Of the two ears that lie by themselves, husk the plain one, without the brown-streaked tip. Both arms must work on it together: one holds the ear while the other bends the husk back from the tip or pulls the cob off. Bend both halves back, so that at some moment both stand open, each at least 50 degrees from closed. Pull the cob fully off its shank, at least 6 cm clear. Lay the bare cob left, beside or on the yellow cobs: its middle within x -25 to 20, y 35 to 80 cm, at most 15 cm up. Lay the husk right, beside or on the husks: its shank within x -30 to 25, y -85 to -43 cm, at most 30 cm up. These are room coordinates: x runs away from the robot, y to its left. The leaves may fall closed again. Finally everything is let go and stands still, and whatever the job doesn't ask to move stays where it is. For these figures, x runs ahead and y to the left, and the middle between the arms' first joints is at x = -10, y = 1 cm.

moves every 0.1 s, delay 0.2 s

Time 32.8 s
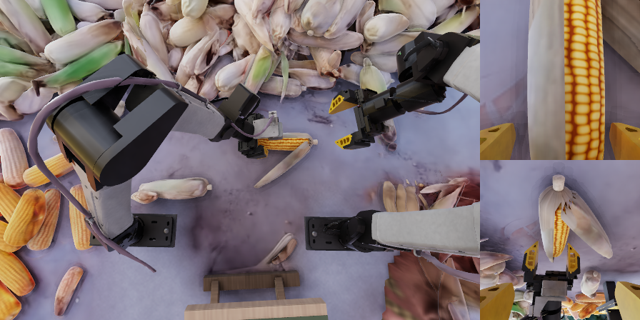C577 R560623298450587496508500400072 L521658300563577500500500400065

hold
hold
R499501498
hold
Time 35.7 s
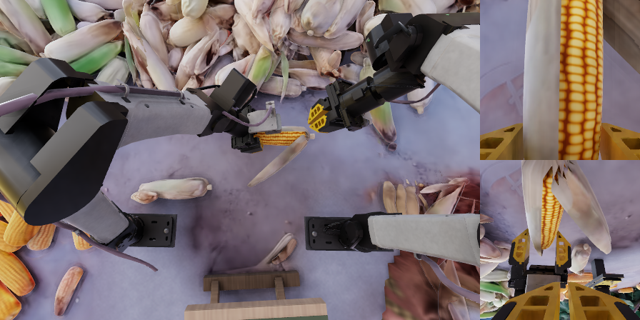C577 R541614296444582488518498402005 L514643299558582502506498400048

R471496505 L486466505503496494490
R479495504 L492469506504497493490
R483496504500503501495 L494471506504498493490
R483496504501502501495 L493474504503498494490
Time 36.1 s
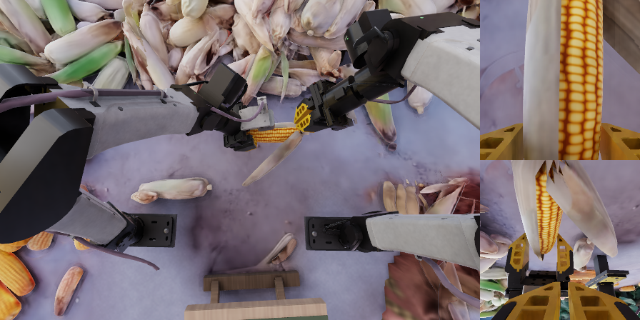C577 R534614296444582487518497402004 L510639299557582505510498401048

R483497503 L493475504503498494490
R484497502 L494475504503498494490
R486498502 L495475504503498494490
R486498501 L495476504503498494490
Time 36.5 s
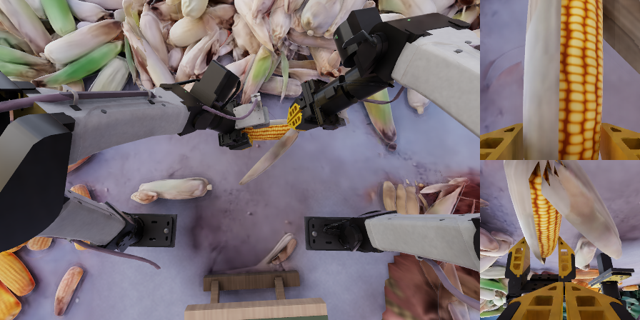C577 R530614296444582488517497401000 L506637299557582506513499401048

R486499501 L495476504503498494490
R487499501 L496476504503499494490
R490499501 L498477504503499494490
R493499501 L501478504503500494490
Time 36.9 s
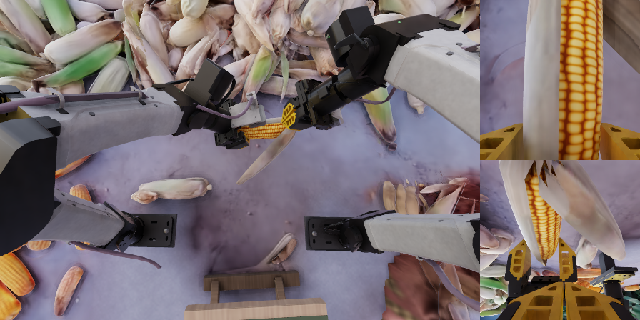C577 R527614297444582489517498401000 L504636300557582508515499401048

R494499501 L502479503503500494490
R494499501 L502480503503500494490
R494499501 L502479504504500493490
R494499501 L502479503504500493490
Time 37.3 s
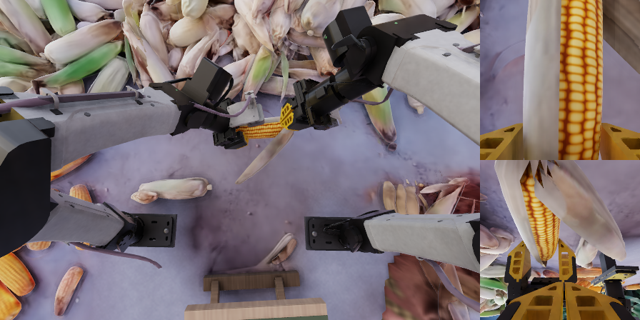C577 R526614297444582489516497401000 L503636300557582508516499401048

R496499501 L504482503503501494490
R498499501 L505488502501501495490
R499499502 L504494500500501497490
R499499502 L503496500
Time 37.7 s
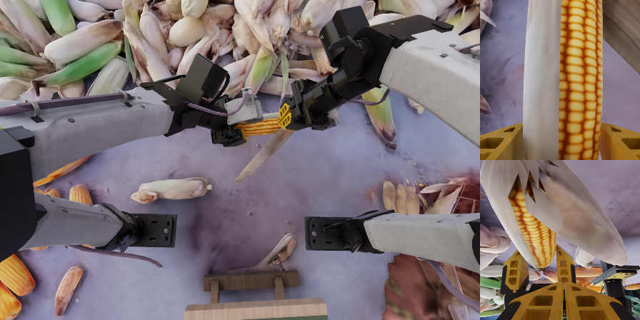C577 R525613297444582489516497401000 L503632301559580511516501401048

L502497501
L501497501
L501498501
hold
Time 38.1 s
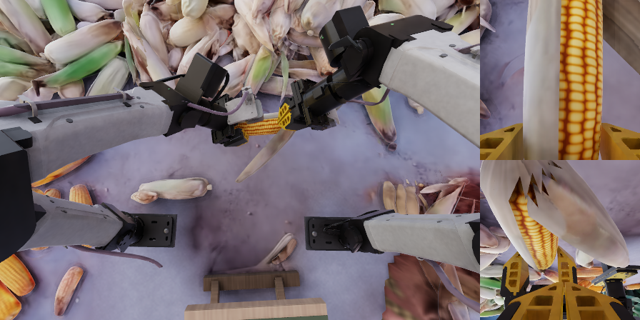C577 R525613297444582489516497401000 L504631300561579510516500401048

hold
hold
hold
hold
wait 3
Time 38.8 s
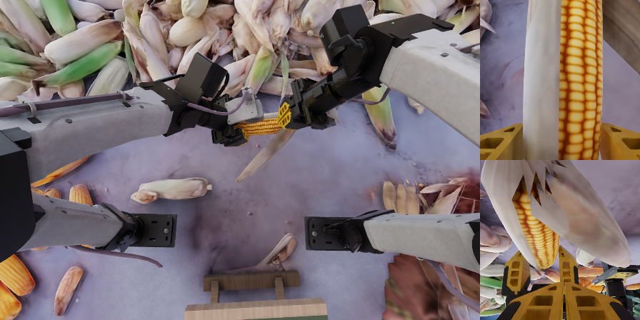C577 R525613297444582489516498401000 L504631300561578510516500401048

R491513498
R483525496
R487527490496501499500
R493532483492503497500
R493533486493503497500
R499531478494503494500
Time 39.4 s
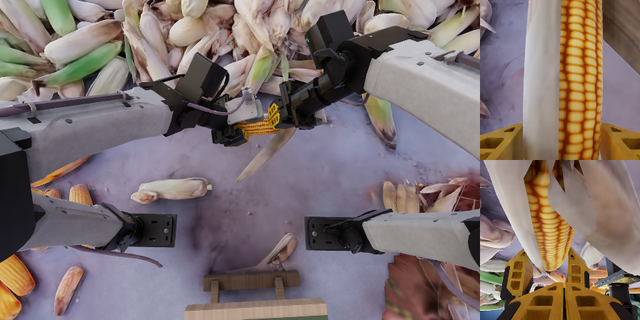C577 R519617299442581493518504402000 L504631300561578510516500401048

R509529470494503491500
R524522466497503484500
R534515466501503479500 L501499501
R532515470500502480500 L502498501
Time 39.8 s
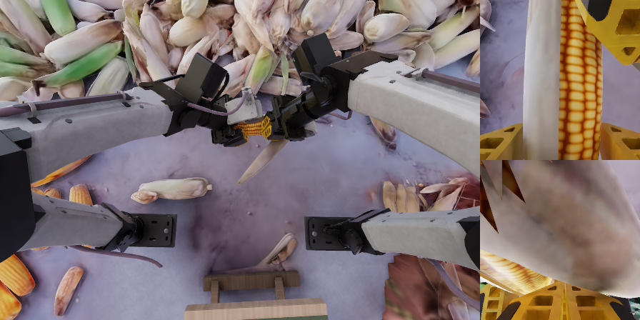C577 R517624295443582490517500401000 L504631300561579510516500401048

R540517475500502478500 L502498501
R548518478500502476500 L501498501
R546517480500502478500 L501499501
R551517487501501477500 L502499500
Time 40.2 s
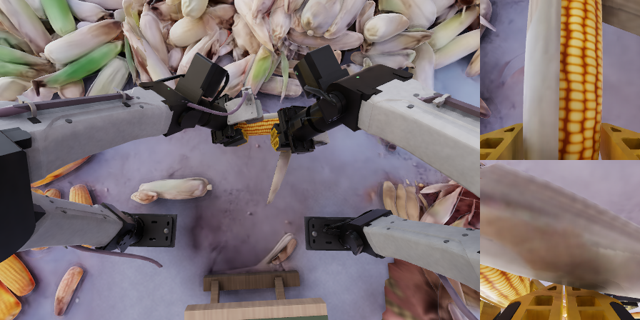C577 R522624288454589494516502401000 L504631300560579510516501401048

R555517492501501475500 L501499500
R548516493501500479500
R549513500501500481500
R553511507501500481500
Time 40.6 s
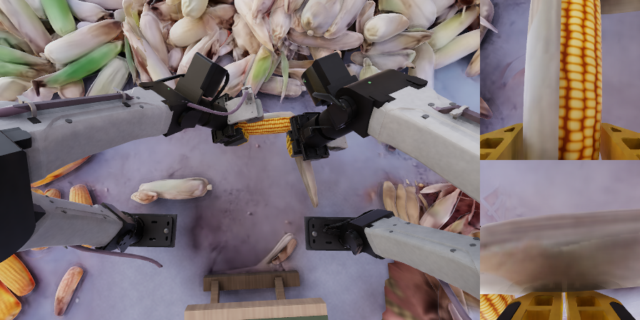C577 R534626285472596496515500401000 L504631301561579511516501401048

R553510513501500483500
R546509518500499487500
R536506519500498490500
R529504518500498492500
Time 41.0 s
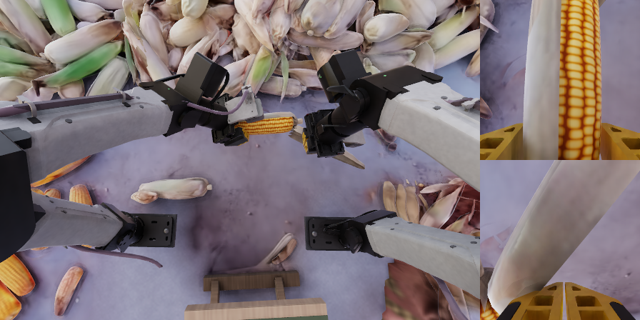C577 R545628288483599497513499401000 L504631301561578511517501401048

R520487506500501492500
R514472496500504490500
R510465501502508492519
R508464511504512494519
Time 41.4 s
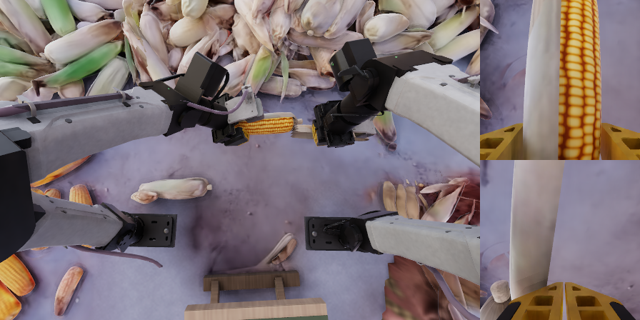C577 R551627292488599495513496401000 L504631301562578510516500401048

R508478515503511496540
R508490513501509496540
R509500509499507496532
R509503506498506496513
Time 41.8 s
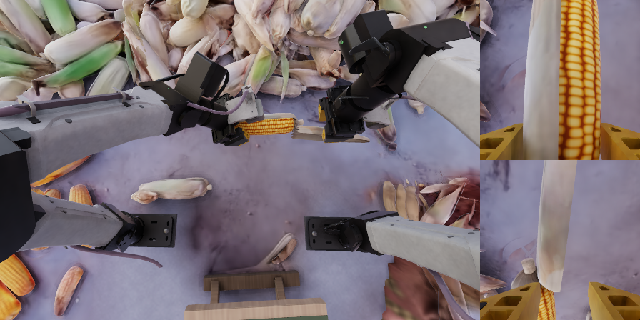C577 R551616296490600499505500400043 L504630301562578510515500401048

R510502506498505496500
R510501507499505496500
R510501508499505496500
R511502505499505496500
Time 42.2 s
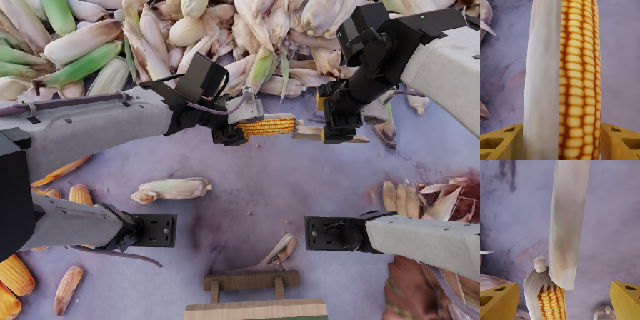C577 R550616298490600499502499400065 L504631300562578510515500401048

R511502503499504496500
R511502500499504496500
R511501500499503496500
R511501499498503496500
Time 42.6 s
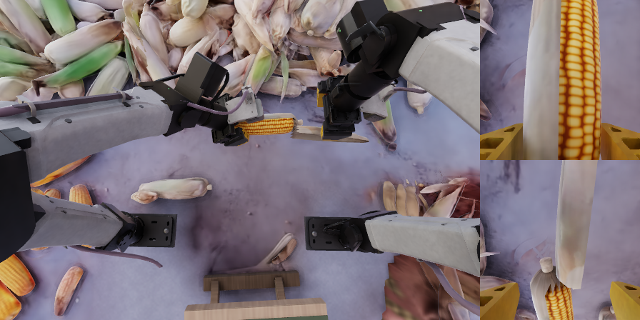C577 R551616300490600499501499400065 L504631301562578510516501401048

R510502499499503496500
R508502499499502497500
R506501498
R504501498
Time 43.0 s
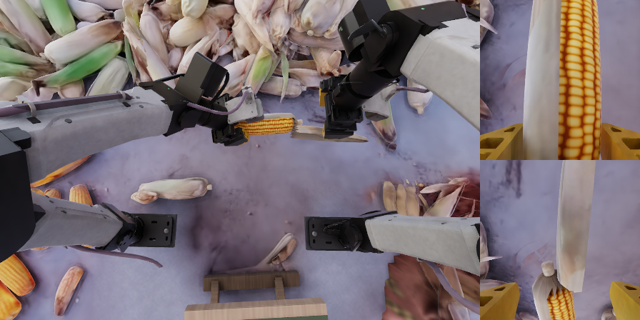C577 R552616301492600499499499400065 L504631301561578510516501401048

R501501498
R500501498
R500501498
R500501498
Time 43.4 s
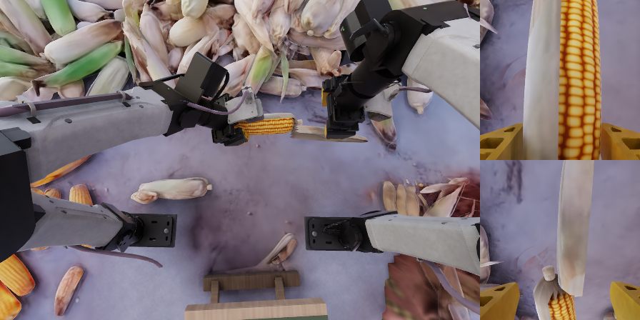C577 R553616301494600499498499400065 L504631301561578510516501401048

R500501498
R499501499
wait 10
R500516498
R500531497
R500534496
R500532497
R500528500
R500526500
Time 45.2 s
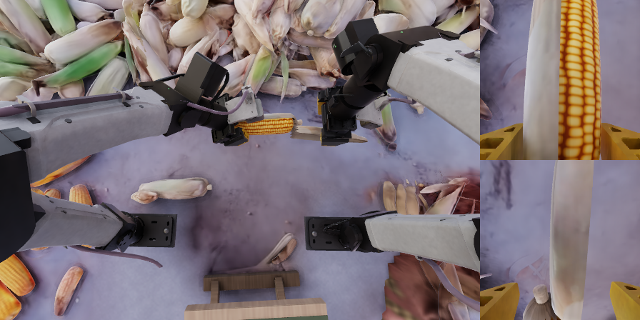C577 R553625299494600497498497400065 L504631301561578510516501401048

R500522499
R499513500
R499511501
R499510502
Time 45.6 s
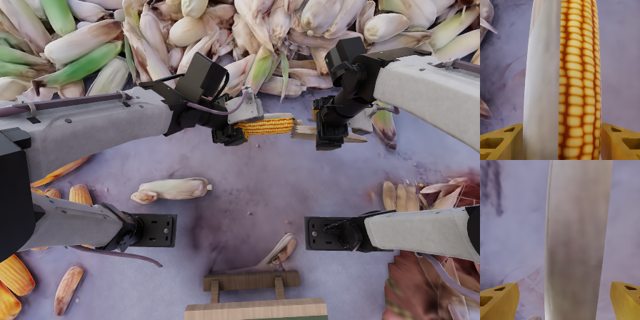C577 R554634298494600497498497400065 L504631301561578510516501401048

R500511501
R500510501
R499509502
R499509502
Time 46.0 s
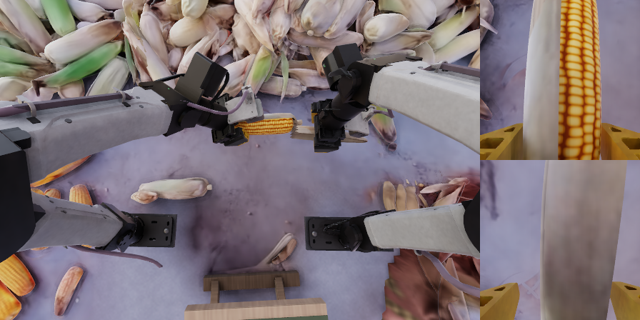C577 R554637298494600497498497400065 L504631301561578510516501401048

R500509501
R500507501
R499504501
R499502502
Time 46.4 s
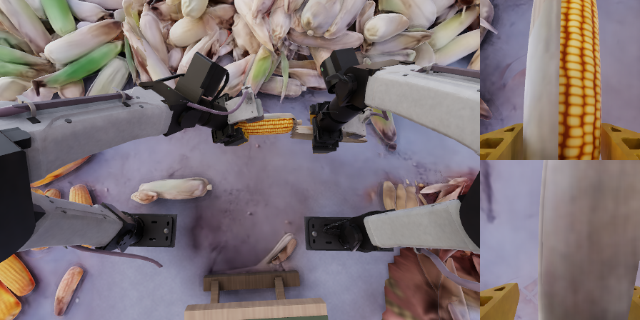C577 R553640298494600497498497400065 L504631301561578510516501401048

R499501502
R500501502
R500501502
hold
hold
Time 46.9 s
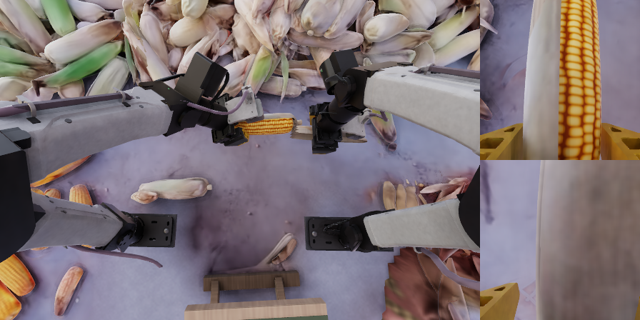C577 R553641298494600497498497400065 L504631301561578510516501401048

R500500501500500500460
R500500501500500500460
R500500501500500500460
R500499500500500500473
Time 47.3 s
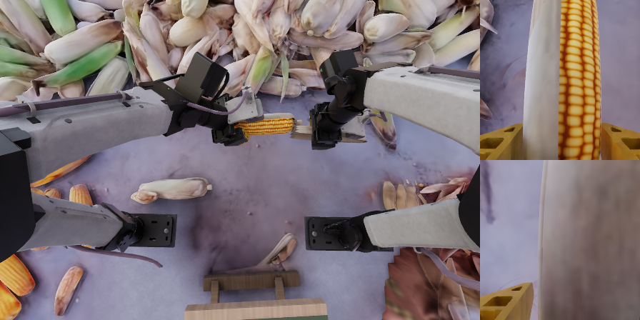C577 R553641299494600497498497400035 L504631301561578510516501401048

R500499501500500500475
R500499501500500500475
R500499501500500500475
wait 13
L500500500500501500520
L500500500500501500520
